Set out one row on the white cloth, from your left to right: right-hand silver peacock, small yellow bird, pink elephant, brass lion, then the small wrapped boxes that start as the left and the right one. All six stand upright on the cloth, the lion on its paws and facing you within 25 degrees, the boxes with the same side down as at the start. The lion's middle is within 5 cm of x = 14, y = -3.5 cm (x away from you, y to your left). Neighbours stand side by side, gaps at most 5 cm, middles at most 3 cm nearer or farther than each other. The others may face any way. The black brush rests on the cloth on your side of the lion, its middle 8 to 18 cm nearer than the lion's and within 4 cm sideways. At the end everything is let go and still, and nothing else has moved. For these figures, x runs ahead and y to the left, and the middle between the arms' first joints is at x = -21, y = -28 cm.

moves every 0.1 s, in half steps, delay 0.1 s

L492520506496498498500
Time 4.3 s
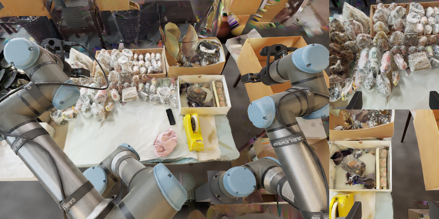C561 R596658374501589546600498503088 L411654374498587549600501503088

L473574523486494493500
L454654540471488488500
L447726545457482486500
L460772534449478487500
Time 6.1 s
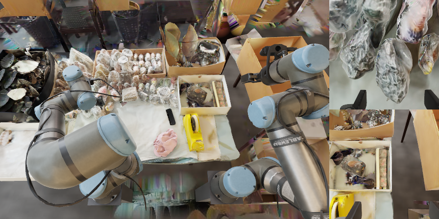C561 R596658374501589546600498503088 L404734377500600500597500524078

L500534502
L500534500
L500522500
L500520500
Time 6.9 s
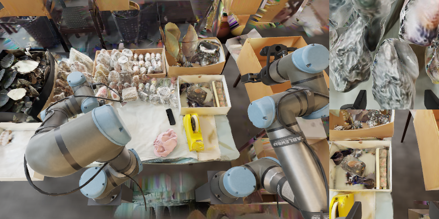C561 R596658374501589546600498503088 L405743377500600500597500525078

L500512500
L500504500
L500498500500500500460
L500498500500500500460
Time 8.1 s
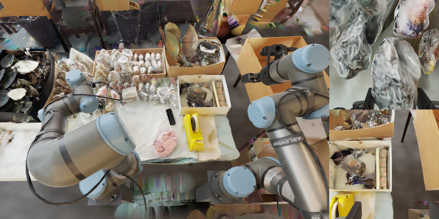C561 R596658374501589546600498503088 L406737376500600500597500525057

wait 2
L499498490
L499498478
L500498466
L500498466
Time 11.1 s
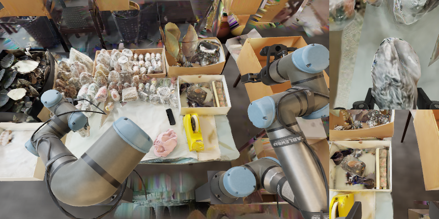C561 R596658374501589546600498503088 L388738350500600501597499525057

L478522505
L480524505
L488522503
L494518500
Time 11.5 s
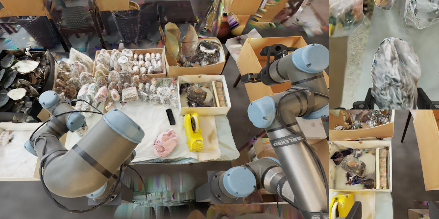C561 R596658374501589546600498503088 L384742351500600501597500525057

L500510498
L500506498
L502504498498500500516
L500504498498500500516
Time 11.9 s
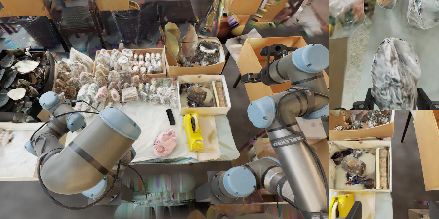C561 R596658374501589546600498503088 L383744351500600501597500525057

L502490500498500500516
L500476500500500500511
L500478500
L500478498
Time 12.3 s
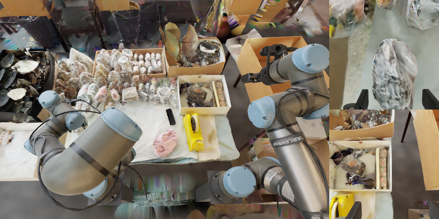C561 R596658374501589546600498503088 L383741351500600500597500525073

L500476500
L500466500
L500468500
L502468500500500500486
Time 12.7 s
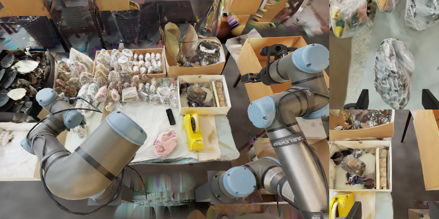C561 R596658374501589546600498503088 L383737351500600500597500525073

L500468500500500500486
L500478500500500500486
L500490500
hold
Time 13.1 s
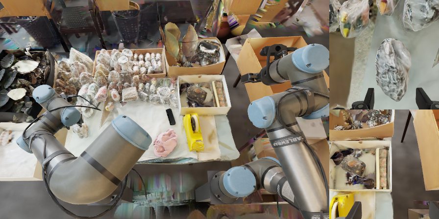C561 R596658374501589546600498503088 L383732351500600500597500525058

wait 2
L501496510
L506488536498498498500
L514480577496498496500
L530474618492498494500
L550474651490498493500
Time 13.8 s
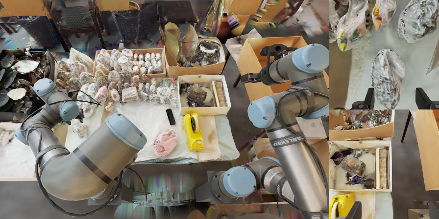C561 R596658374501589546600498503088 L385729359502600499597499525058

L575480672488498493500
L598490680486498495500
L623502677486498497500
L638512660486496499500
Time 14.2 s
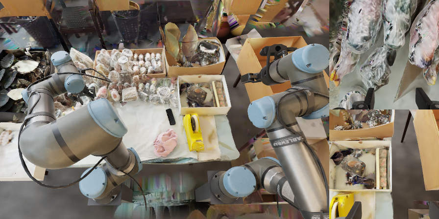C561 R596658374501589546600498503088 L399726390505599492596497527058

L637520634488498501500
L617520598488498501500
L579516560492500502500
L537508524
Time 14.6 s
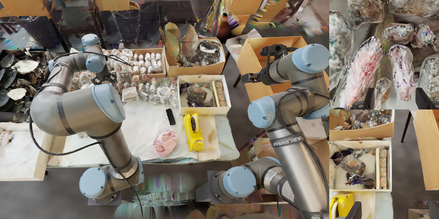C561 R596658374501589546600498503088 L421729412505599484596500528058

L512504505
hold
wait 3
L500512494500498500500
L503522488500496500500
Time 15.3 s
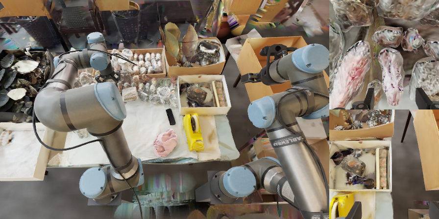C561 R596658374501589546600498503088 L424729414505598483596500528058

L503530488
L502530492
L500532496
L500534494
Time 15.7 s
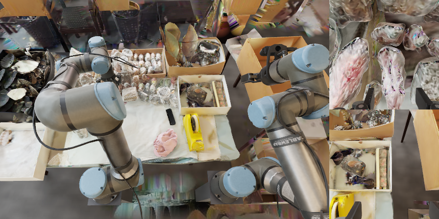C561 R596658374501589546600498503088 L425734412505598483595500530058

L500534494
L500532494
L500528496
L500524496
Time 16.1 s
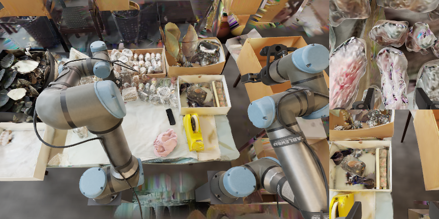C561 R596658374501589546600498503088 L425740411505598483595500530058

L500514498
L500508500
L500500502500498500460
L500500502500498500460
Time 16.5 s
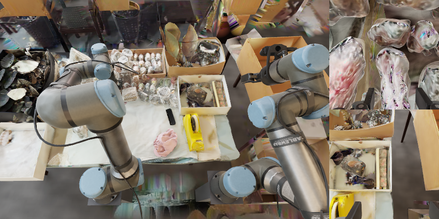C561 R596658374501589546600498503088 L425742411505598483595500530058

L500486500500500500460
L502476498500500500460
L502466496500500500460
L504464496502500500460
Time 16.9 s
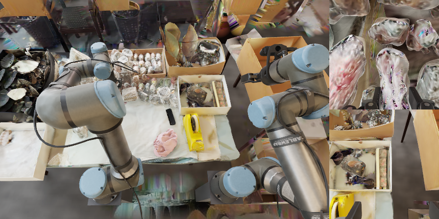C561 R596658374501589546600498503088 L425740411505598483595500530041

L504464496502500500460
L506464498
L504466498
L504464498
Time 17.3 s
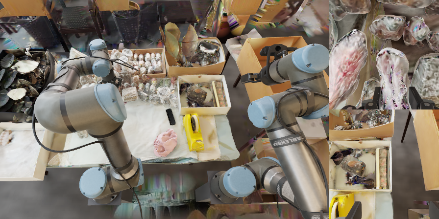C561 R596658374501589546600498503088 L426734410505598483595500530041

L504464496
L506464496
L506466496
L504466498
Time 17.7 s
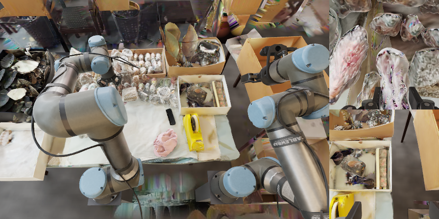C561 R596658374501589546600498503088 L427729409505598483595500530041

L502476498
L502488500
hold
hold
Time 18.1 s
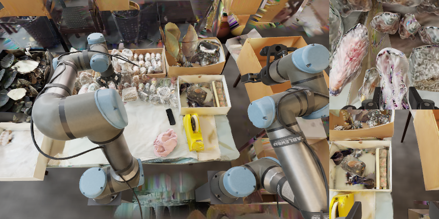C561 R596658374501589546600498503088 L427725409505599484595500530041

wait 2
L497494488500504500490
L489486449500514500490
L480478395502528500490
L474478348502538500490
L478486323502546500490
L484500317500548500490
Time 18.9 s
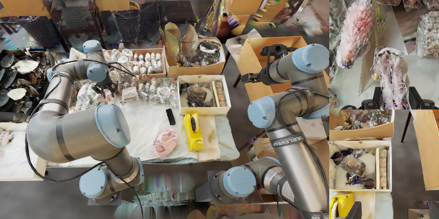C561 R596658374501589546600498503088 L424722389502599484599500513041

L491514327498546500490
L498520360498538500490
L499518408498524502490
L500510458500510502490
